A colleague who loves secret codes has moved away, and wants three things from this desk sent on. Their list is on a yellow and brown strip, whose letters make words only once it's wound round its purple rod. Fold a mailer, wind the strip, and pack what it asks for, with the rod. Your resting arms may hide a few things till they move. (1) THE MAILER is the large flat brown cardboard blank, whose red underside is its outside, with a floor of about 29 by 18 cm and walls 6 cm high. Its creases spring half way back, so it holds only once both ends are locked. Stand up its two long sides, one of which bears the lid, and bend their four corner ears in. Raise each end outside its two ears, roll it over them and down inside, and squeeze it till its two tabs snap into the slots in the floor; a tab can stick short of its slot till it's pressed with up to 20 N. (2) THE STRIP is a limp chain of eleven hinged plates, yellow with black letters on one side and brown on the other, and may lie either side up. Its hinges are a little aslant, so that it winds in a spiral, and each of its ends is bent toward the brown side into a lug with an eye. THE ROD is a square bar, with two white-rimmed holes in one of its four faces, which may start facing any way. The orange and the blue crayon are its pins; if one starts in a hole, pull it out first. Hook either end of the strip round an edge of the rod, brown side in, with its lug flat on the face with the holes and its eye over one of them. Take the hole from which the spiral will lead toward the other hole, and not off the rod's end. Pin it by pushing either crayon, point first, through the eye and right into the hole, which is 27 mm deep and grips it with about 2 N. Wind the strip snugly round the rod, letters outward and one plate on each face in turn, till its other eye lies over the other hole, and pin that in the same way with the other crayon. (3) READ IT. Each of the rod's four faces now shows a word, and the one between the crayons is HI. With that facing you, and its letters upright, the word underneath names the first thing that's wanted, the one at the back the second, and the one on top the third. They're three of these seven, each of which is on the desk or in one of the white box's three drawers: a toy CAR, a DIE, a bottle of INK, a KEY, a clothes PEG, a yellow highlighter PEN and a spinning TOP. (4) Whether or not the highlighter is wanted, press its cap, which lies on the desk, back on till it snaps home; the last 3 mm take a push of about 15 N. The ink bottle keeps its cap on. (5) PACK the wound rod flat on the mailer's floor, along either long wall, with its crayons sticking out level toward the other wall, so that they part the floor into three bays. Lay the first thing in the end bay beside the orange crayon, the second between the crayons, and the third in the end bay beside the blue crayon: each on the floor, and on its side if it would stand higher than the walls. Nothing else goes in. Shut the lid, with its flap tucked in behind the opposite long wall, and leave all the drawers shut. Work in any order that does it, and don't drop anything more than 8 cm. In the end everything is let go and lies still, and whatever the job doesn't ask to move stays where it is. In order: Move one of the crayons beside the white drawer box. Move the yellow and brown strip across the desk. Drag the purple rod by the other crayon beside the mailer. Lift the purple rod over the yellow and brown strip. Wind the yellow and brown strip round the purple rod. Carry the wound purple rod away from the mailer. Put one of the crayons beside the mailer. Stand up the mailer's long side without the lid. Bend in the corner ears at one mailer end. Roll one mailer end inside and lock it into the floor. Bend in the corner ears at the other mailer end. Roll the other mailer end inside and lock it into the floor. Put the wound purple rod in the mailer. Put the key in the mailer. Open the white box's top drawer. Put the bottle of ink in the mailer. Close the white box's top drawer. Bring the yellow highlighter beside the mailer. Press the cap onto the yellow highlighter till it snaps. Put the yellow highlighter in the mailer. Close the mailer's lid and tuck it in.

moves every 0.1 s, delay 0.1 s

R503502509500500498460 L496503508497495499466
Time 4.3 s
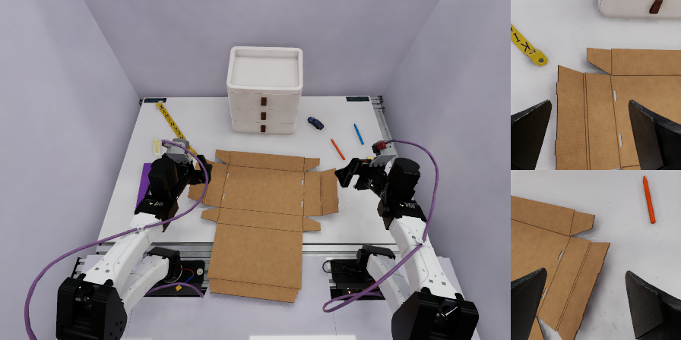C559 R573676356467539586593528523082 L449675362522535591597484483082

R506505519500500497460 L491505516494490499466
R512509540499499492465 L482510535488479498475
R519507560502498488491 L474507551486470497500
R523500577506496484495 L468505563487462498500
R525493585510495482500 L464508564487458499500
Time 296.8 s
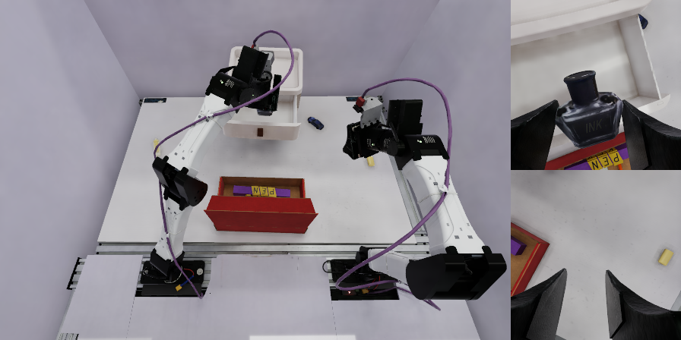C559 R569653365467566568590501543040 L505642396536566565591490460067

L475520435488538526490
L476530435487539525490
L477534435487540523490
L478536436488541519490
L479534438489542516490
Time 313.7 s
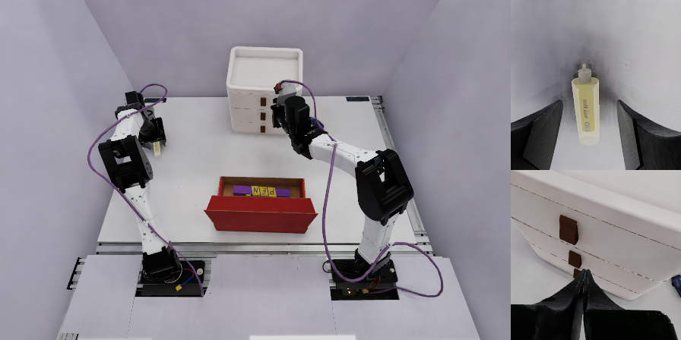C559 R513662413467521592594499534000 L391711407489594532596502528058

R501506500 L496503505503500499500
R501505501 L496503504503500499500
R501505500 L496502504503500499460
R501504501 L496502504503500499460
R501504501 L495502503502500500460
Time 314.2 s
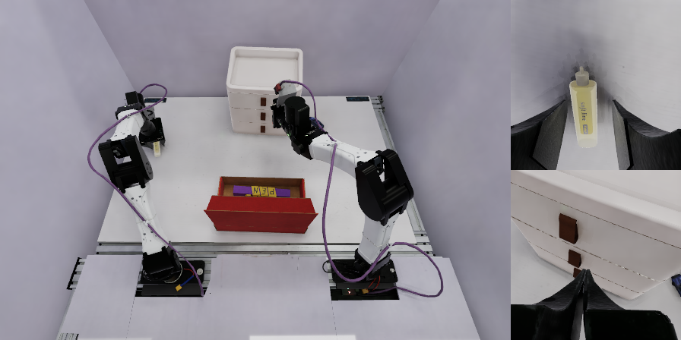C559 R513663413467521592594499534000 L392711408490594534596500527036

R500504500 L494502501501500501475
R500504500 L494502500501500501476
R500504500 L494502500501500501476
R500504500 L494502500
R500504500 L494502500
R499503500 L494502500
R500503500 L494502500
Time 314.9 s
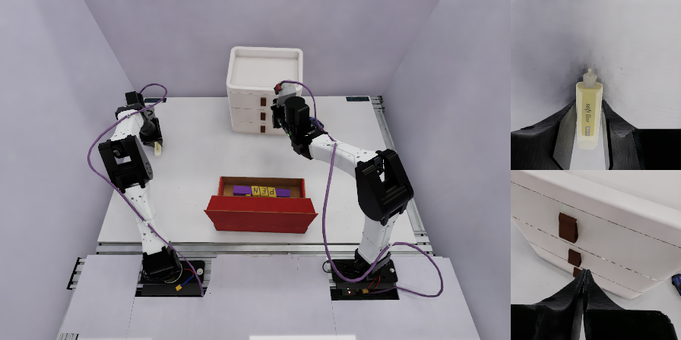C559 R513663413467522592594499534000 L392711409491593534596500527025

R499502500 L494502500
R499502501 L494502500
L494502500
L494502500
L494502500
L494502500
L494502500
L494502500
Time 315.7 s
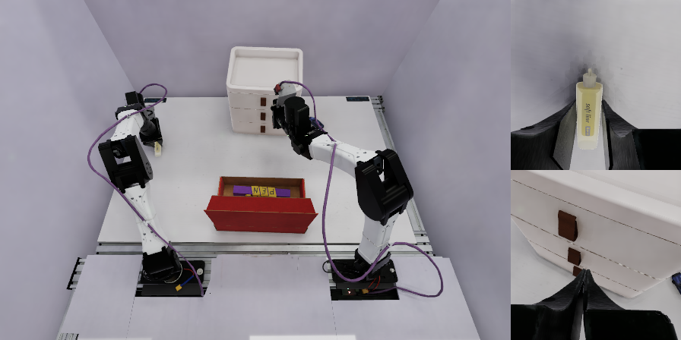C559 R513664413467522592594499534000 L392711409491593534596500527025

L494502500
R500498500 L494502500
R500497500 L494502500
R500497500 L494502500
R499497500 L494502500
R499497500 L494502500
R500497500 L494502500
R500498500 L494502500
R500497500 L494502500
R499497500 L494502500
R500498500 L494502500
R500498500 L494502500
R500498500 L494502500
R510500497500500500540 L494488500
R519502493500500500540 L494474500
R541508484499501499540 L495452500500506501490
